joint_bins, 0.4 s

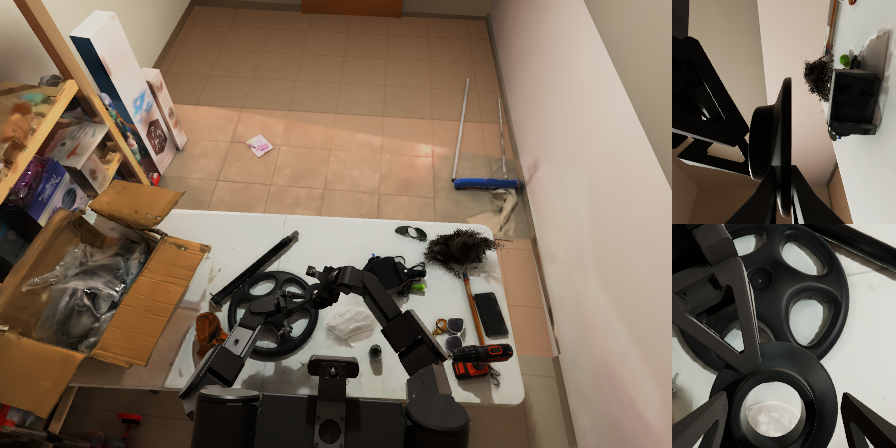R joints -39 6 43 -70 -33 40 62, 468 70 230, 15 56 -81, 98 -21 3, 69. L joints 18 -23 -32 60 -59 22 56, 448 110 195, 34 -94 0, 0 1 -100, 8. Camera -103 -7 1474, 56 2 -83, 6 -100 1

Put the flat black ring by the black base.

128 128 127 128 128 129 128 179 128 128 128 128 128 128 128 0
